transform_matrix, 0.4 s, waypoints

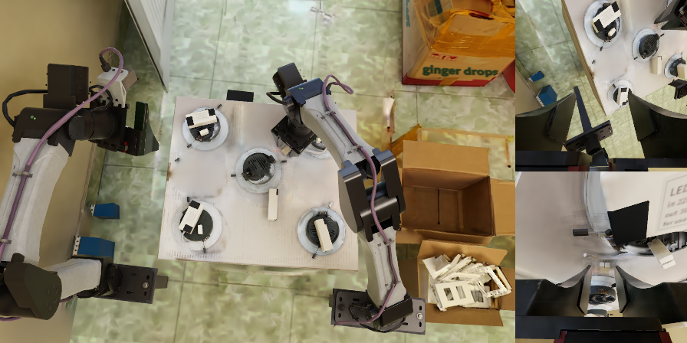R 367 -68 14, 1 -1 -100, -62 -79 0, 37. L 293 250 187, 38 -42 -82, -24 -91 35, 85. Camera 31 -28 1037, 25 3 -97, 11 -99 0
right matrix: 0.785 -0.619 0.008 0.367 -0.619 -0.785 -0.012 -0.068 0.014 0.004 -1.000 0.014; gripper: 0.037
left matrix: 0.891 -0.243 0.383 0.293 -0.067 -0.906 -0.418 0.250 0.449 0.347 -0.824 0.187; gripper: 0.085

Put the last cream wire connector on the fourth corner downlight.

right matrix: 0.785 -0.620 0.007 0.368 -0.620 -0.785 -0.017 -0.068 0.016 0.009 -1.000 0.017; gripper: 0.036
left matrix: 0.891 -0.243 0.384 0.294 -0.067 -0.906 -0.418 0.249 0.449 0.347 -0.823 0.187
